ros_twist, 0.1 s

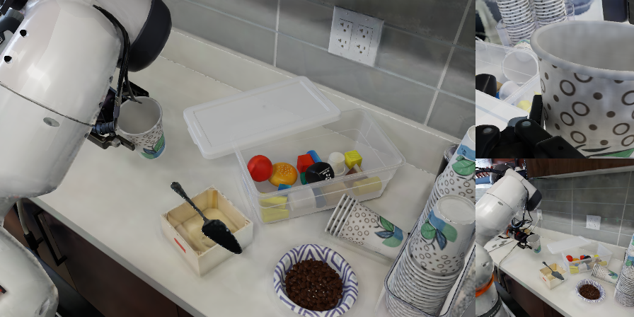R 393 166 198, 15 -96 -22, -97 -10 -24, 75. Camera -32 -404 797, 56 45 -70, 63 -78 0

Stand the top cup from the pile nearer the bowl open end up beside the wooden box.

twist: {linear: {x: -0.015, y: 0.038, z: -0.180}, angular: {x: -0.04, y: 0.27, z: -0.01}}
gripper: {position: 0.076}
